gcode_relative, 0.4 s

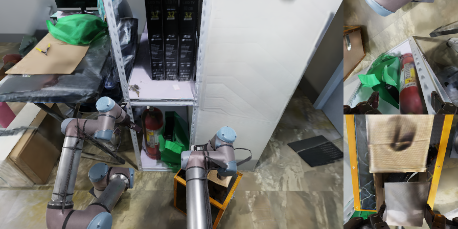R 319 -174 525, -2 30 -95, -100 -6 1, 65. L 258 239 600, 44 0 -90, 0 100 0, 87. Camera -258 -392 1472, 59 41 -70, 58 -82 0

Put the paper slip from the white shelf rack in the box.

T1 G91 G1 X-1.9 Y4.7 Z-22.6 A-3.6 B-0.2 C0.8 S54.9
T2 G91 G1 X0.0 Y0.0 Z0.0 A0.0 B0.0 C0.0 S87.6
